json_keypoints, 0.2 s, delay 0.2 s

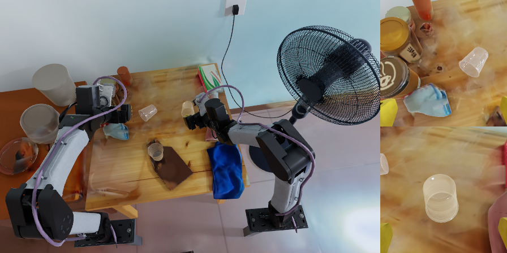R 436 -59 70, 74 42 -52, 49 -87 -1, 94. L 403 255 183, 69 -12 -71, -17 -99 1, 94. Camera -99 -6 903, 49 -2 -87, -7 -100 -2
{"right": {"points": [347.1, -109.7, 132.8, 408.0, -9.2, 70.7, 464.2, -108.8, 69.8]}, "left": {"points": [319.8, 270.2, 268.8, 393.2, 199.4, 183.8, 412.0, 311.5, 182.6]}}

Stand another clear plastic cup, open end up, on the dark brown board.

{"right": {"points": [349.3, -106.6, 134.9, 410.8, -5.5, 74.4, 467.5, -104.8, 74.0]}, "left": {"points": [318.5, 271.5, 274.4, 394.9, 200.1, 192.2, 413.8, 313.0, 191.5]}}
